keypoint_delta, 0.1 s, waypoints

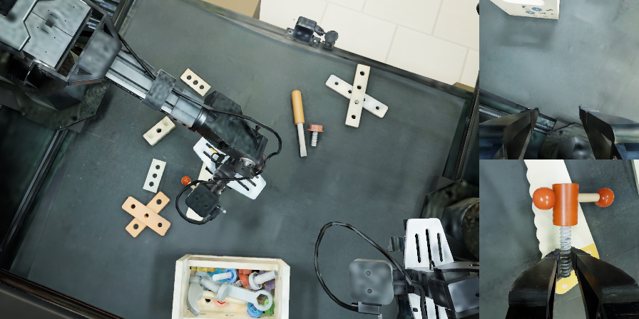R -44 742 108, -30 95 -6, -75 -20 63, 9. L 240 570 -67, -9 100 0, -3 -1 100, 47. Camera 779, 0 98 18, 100 0 0

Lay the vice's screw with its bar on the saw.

R499512503493498505506501494 L500500500499501504499501495
